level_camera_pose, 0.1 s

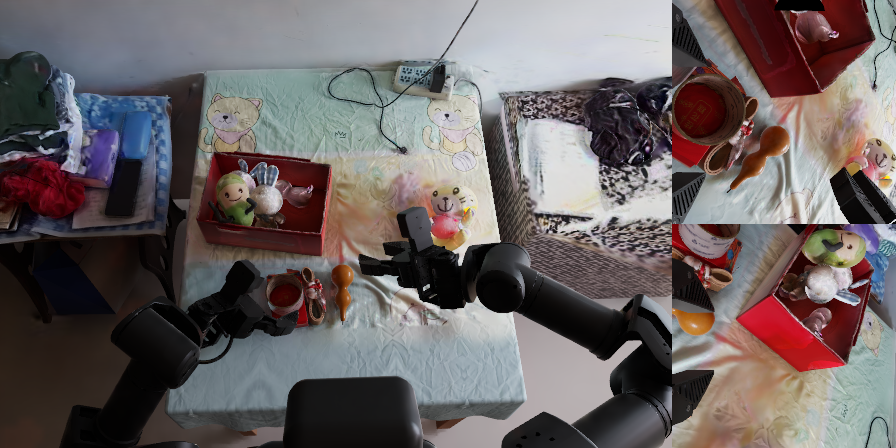R 89 1140 473, -47 75 47, 84 21 51, 56. L -110 1168 387, 44 77 45, 72 -1 -69, 96. Camera 1280, 1 90 43, 100 -1 0
R522785368453575547584521551056 L472792347544577545572499431096

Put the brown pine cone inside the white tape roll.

L470790348543578546573500432096
